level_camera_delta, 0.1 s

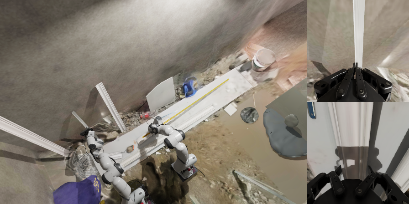R -77 2364 594, -20 96 -18, 61 -2 -79, 88. L -844 2098 558, -46 56 69, 83 1 55, 4. Camera 2371, -3 92 39, 100 3 0

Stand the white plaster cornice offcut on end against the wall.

R497501500501500501499 L499502501499500499497
